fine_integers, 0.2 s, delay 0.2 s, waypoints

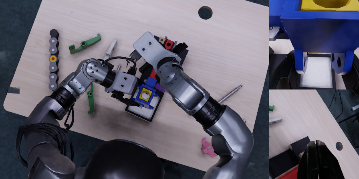R 374 43 258, 61 43 -67, 77 -52 37, 0. L 250 36 145, -8 -87 -48, -100 9 0, 46. Camera 112 11 1082, 16 5 -99, 32 -95 0
37434,4341,25770,-23958,-15160,-12580,0,24995,3561,14511,14831,-16305,8743,4616

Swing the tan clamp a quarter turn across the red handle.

37150,5880,24865,-23987,-15145,-12608,0,24999,3564,14498,14825,-16312,8752,235
